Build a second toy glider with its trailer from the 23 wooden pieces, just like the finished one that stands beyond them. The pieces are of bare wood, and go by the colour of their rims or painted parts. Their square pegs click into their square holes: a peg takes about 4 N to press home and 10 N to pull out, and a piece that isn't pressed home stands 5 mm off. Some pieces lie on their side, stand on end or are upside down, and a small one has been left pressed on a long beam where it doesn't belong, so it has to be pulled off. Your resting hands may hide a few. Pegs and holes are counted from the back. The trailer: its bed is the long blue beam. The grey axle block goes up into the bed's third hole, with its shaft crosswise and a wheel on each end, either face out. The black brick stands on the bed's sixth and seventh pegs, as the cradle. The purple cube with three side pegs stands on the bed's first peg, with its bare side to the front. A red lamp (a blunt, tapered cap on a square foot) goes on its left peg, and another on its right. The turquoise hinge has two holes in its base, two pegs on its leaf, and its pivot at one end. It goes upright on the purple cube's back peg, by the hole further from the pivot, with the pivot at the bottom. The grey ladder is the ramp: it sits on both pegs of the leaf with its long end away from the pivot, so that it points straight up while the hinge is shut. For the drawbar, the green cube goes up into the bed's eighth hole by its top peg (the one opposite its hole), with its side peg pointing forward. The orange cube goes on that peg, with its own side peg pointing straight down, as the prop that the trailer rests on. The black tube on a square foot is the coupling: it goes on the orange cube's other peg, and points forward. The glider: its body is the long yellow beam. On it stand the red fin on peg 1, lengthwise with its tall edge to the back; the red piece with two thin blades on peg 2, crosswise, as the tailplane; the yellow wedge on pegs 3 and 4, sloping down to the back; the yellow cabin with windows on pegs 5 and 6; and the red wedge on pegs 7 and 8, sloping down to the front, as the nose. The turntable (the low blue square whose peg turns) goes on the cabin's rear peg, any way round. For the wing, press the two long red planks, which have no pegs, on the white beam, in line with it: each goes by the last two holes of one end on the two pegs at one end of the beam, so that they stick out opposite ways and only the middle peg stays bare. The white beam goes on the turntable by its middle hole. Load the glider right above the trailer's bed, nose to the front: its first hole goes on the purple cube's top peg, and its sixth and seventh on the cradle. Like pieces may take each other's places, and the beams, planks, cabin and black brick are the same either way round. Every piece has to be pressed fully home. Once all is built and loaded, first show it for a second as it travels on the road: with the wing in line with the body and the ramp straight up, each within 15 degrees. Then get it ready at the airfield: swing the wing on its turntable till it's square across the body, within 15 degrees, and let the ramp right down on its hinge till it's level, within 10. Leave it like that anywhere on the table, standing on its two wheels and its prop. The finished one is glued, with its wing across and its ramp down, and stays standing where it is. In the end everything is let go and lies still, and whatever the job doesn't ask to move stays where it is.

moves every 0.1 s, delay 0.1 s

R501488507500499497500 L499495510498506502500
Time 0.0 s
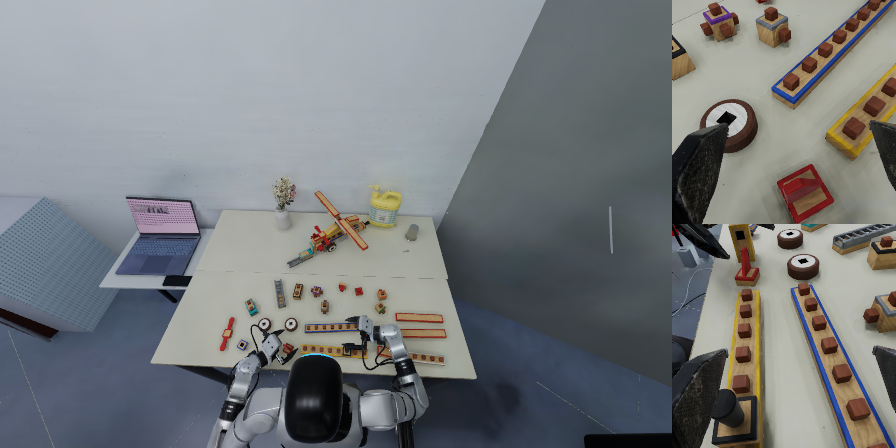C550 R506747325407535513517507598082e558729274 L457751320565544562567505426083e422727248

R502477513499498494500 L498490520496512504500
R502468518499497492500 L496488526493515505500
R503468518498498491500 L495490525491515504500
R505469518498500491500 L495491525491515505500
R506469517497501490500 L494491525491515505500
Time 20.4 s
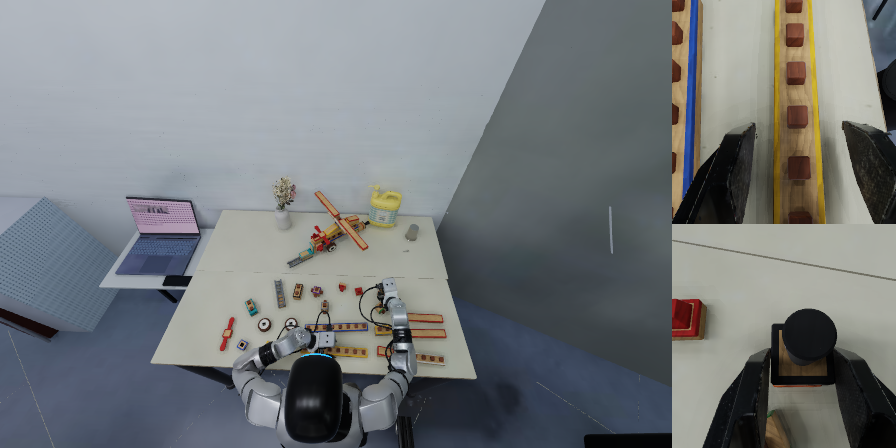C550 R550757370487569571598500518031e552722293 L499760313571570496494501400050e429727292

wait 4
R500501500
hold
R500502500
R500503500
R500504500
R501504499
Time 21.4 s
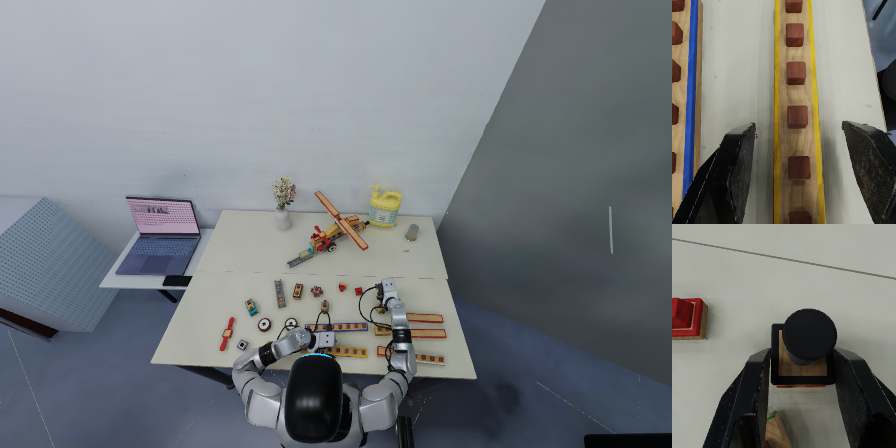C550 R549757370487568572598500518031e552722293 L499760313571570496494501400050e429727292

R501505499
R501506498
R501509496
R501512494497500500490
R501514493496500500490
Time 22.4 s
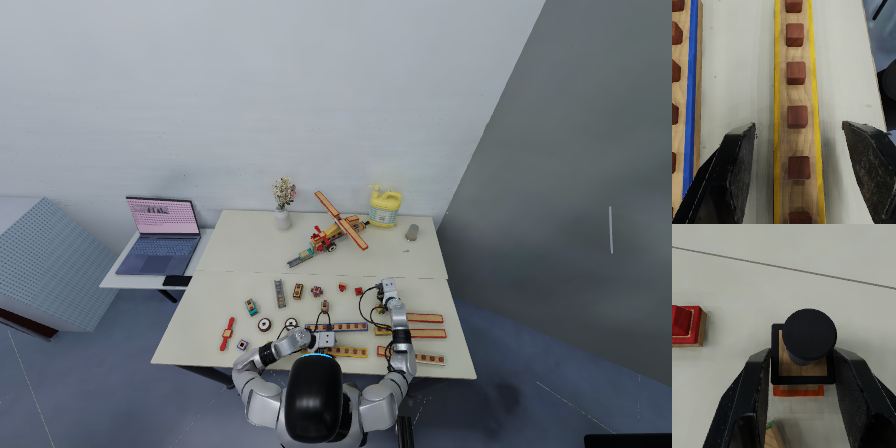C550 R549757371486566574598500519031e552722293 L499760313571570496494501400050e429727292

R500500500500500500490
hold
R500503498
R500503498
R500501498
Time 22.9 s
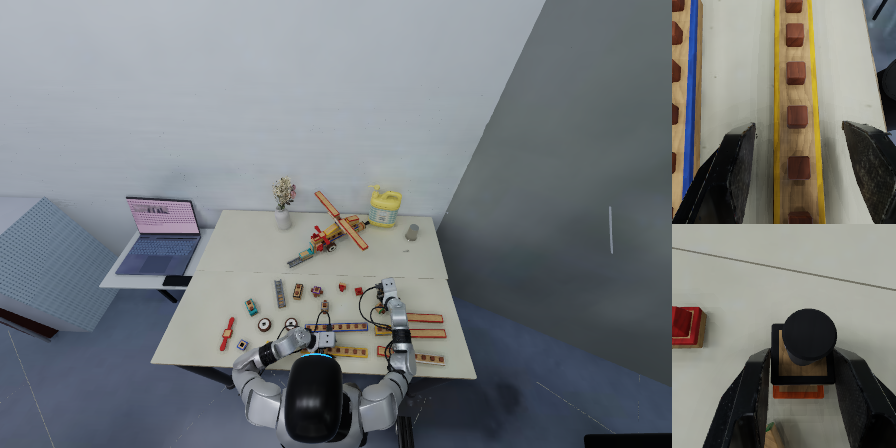C550 R549757371486566574598499519031e552722293 L499760313571570496494501400050e429727292

R500499498
R501500495497500500490
R502502493496501500490
R503502493496501500490
R502502495497501501490
R502502497
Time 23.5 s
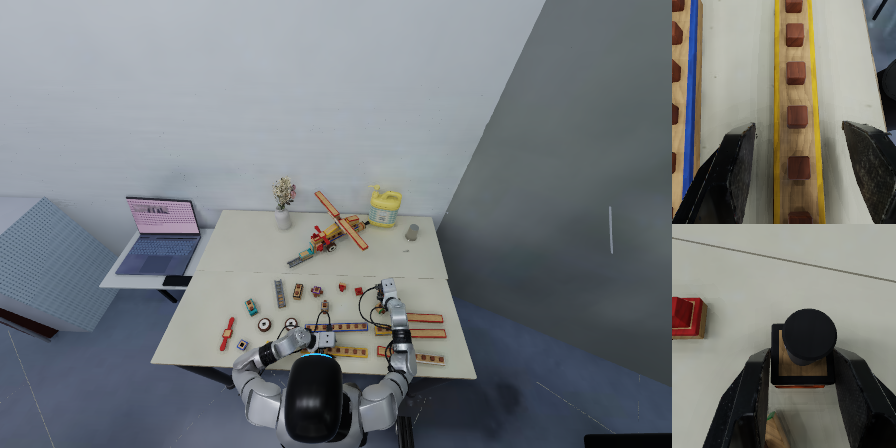C550 R549757369487569571598499519031e552722293 L499760313571570496494501400050e429727292

hold
hold
hold
hold
hold
hold
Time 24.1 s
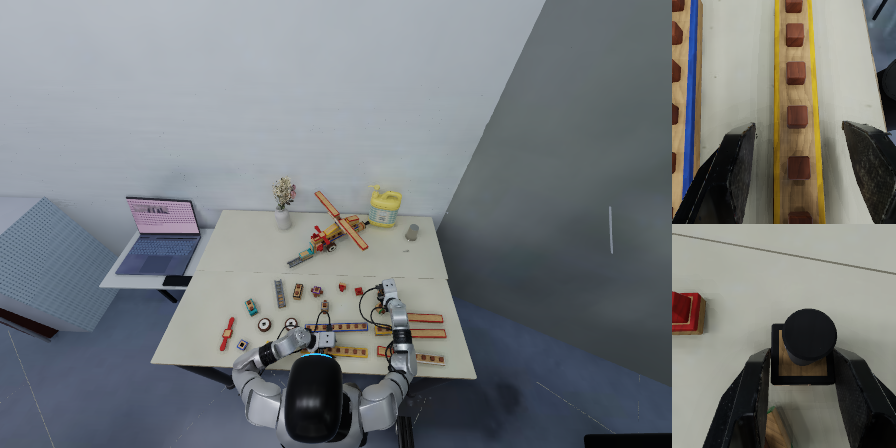C550 R550757369487569571598500518031e552722293 L499760313571570496494501400050e429727292

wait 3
R500499501501500500490
R500499501
R500498501
R500499501
R500501501
hold
R500503501
R499503500
R499504500
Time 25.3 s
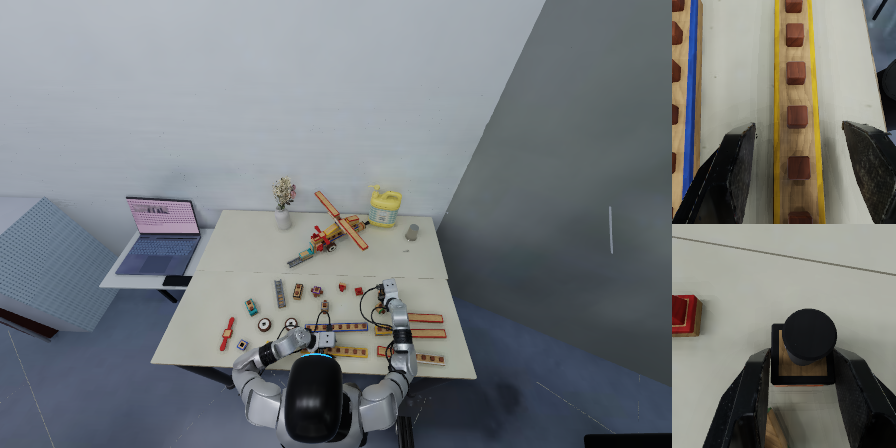C550 R550757369487569571598500517031e552722293 L499760313571570496494501400050e429727292

R498506498
R498509497498500499490
R498510496
R498509496
R497511495497499500490
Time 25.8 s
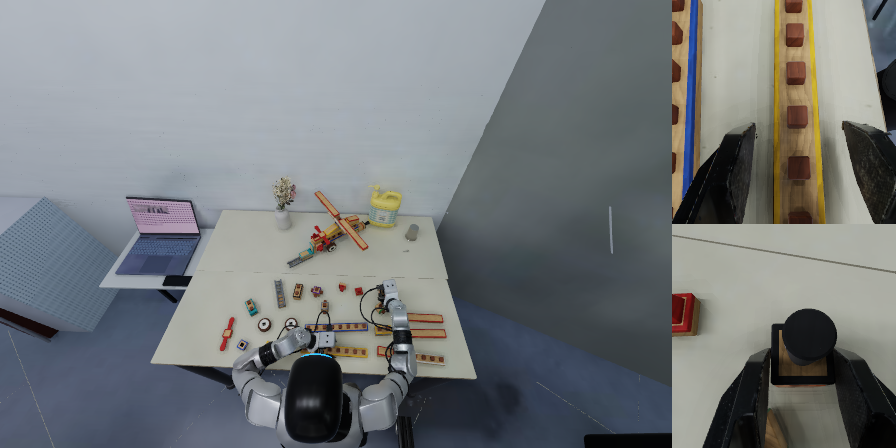C550 R550758369487568572599501517031e552723293 L499760313571570496494501400050e429727292

R498514494496499500490
R498514494496499500490
R498515492495500499490
R499516491495500499490
R499518490494500499490
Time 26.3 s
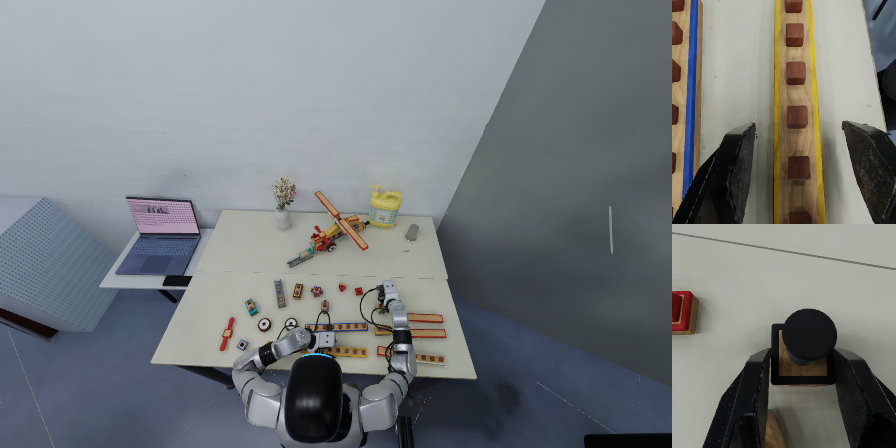C550 R550759369487569572599501517031e552723293 L499760313571570496494501400050e429727292

R499517490494500499490
R499520489494500499490
R499522488493500499490
R499523487493500500490
R500500500500500500490
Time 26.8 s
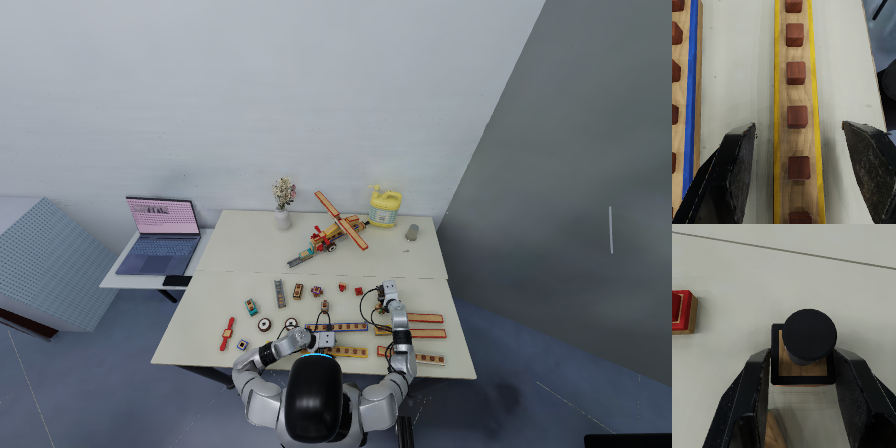C550 R550759369487568572598501517031e552723292 L499760313571570496494501400050e429727292

R500500500
R500503498
R500503498
R500503498499500500521
R499503498499500500521
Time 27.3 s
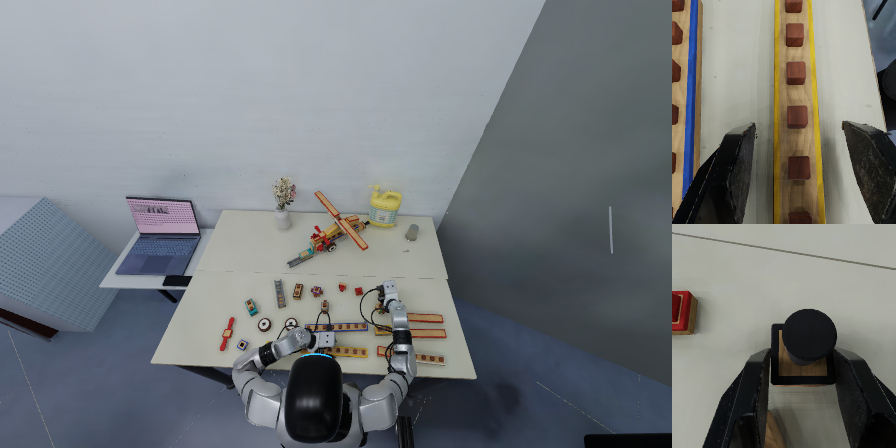C550 R550759369487568572598501517033e552723292 L499760313571570496494501400050e429727292

R500503498499500500518
hold
hold
hold
hold
R500495495 L496494512499492500524
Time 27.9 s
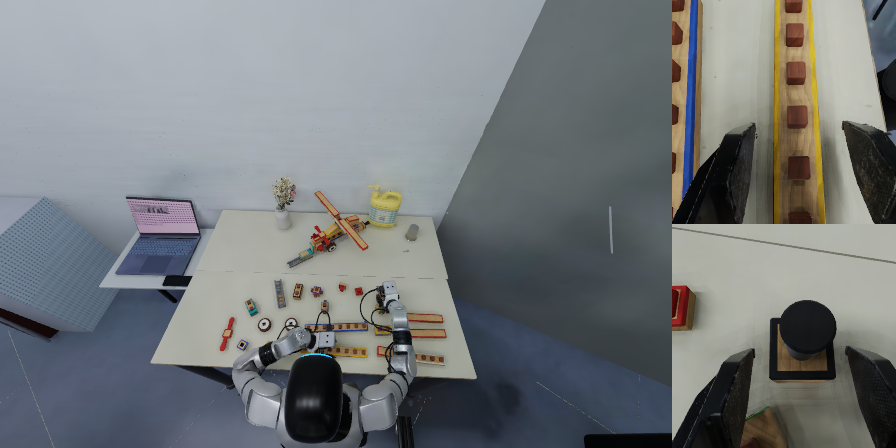C550 R551760369487569571599501517051e552723291 L499760313571570496494501400050e429727292

R502490489 L491489523499484501524
R503484484 L488486532499478501514
R503480483 L487487534499478501500
R500485489 L486489535500477500500
R500491496 L485490536500476500500
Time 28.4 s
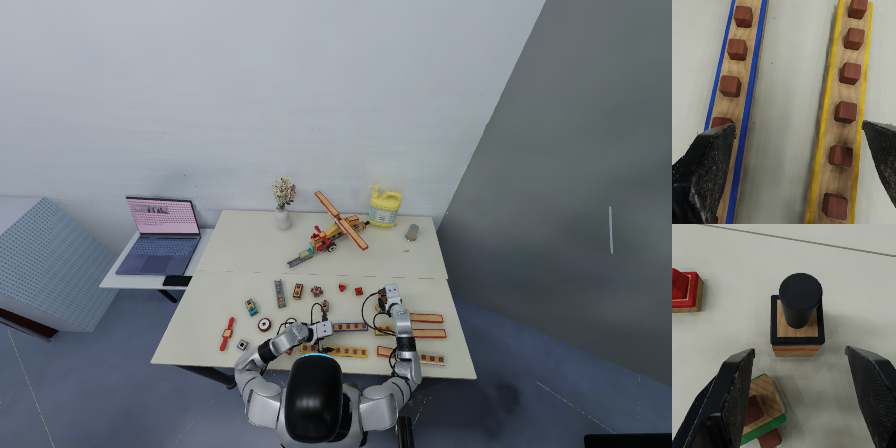C550 R552755363487569571598500517051e555724288 L496756325569571514521499402074e431728293

R500497500 L484492535499476501500
L484494535498476501500
L484494535499476501500
L483495535499476501500
L482497535499476502500
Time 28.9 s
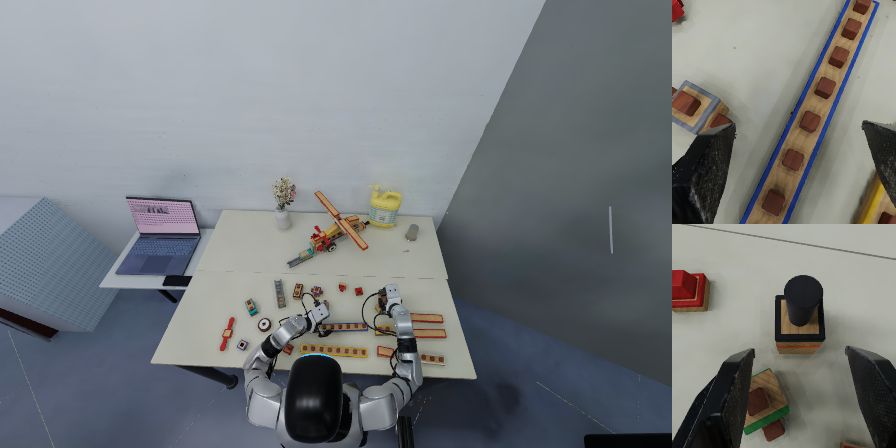C550 R551755363487569571598501518051e555724287 L491753339560572535552497415074e437730296

L481498536499476502500
L481499536500476502500
L481500535500476502500
L481501535500476503500
L481501535499476503500
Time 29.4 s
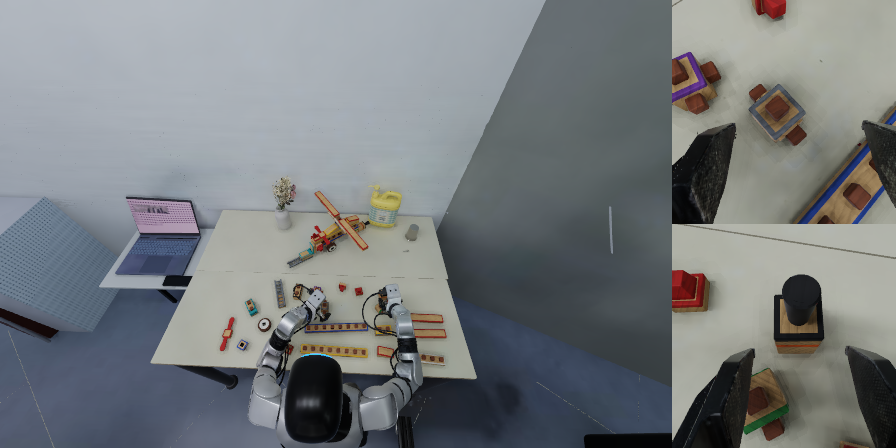C550 R552755363487569571598501517051e556724287 L486753354544574551578497438074e446730299

L482502533499478503500
L483503528499481502500
L486503523500484502500e509493508
L492500515501490502500
L497499511501494501500
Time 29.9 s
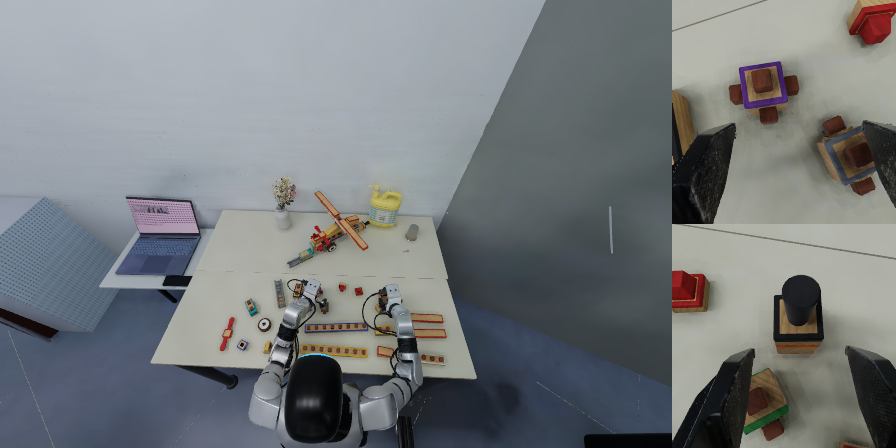C550 R552755363487569571598501517051e556724287 L479755365526576559592498462074e454728302

L499499511501495501500
L500499512501495500500
L499498511502495501500
L496498511502494502500
L497497511502495502500
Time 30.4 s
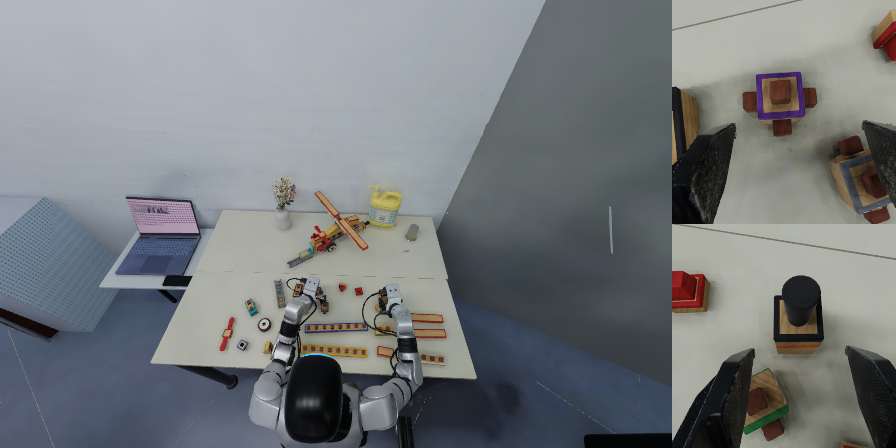C550 R552755363487569571598501517051e556724287 L479757368521576561595497470074e456727303

L498497511502495501500
L498496509502497501500
L501495506
L501494504
L501494504502501502500
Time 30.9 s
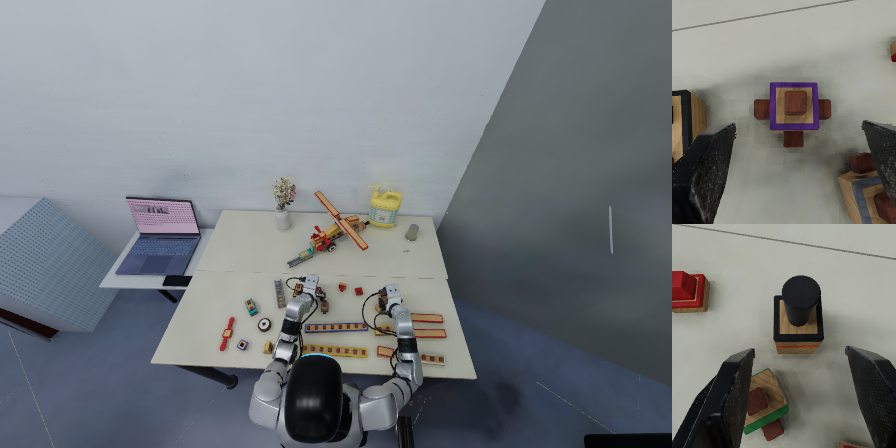C550 R552755363487569571598501517051e556724287 L478758370518577562597497475074e457726304

L502494504502501502500
L502494503502501502500
L501496502
L502497501
L501498501
